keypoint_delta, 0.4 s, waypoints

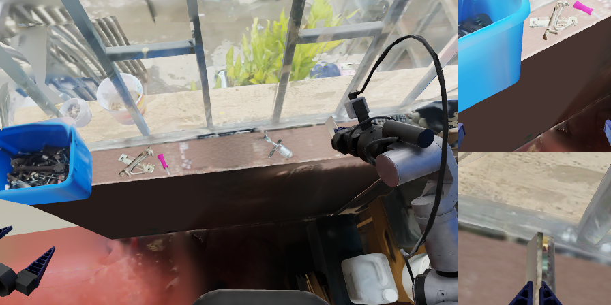R 281 797 402, -25 71 66, 93 -1 36, 7. L -413 670 95, 31 59 74, 92 1 -39, 103. Camera 850, -1 92 39, 100 2 0

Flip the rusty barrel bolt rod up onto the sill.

R501497501506498504493498499
